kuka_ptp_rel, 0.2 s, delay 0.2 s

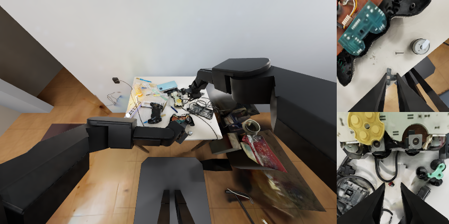R joints -67 5 115 -19 -24 56 -7, 667 -131 14, 1 22 -97, 98 19 6, 35. L joints 37 -15 -95 99 46 46 -69, 380 -25 13, 10 -12 -99, -69 -72 2, 21. Torso joints 53. Base. Camera 219 26 582, 50 1 -87, 1 -100 -1

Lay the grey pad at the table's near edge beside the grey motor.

R: GRIP(34.1)
L: PTP_REL {A1 1.32, A2 0.19, A3 -0.02, A4 0.11, A5 -0.02, A6 0.02, A7 0.00}
L: GRIP(16.9)
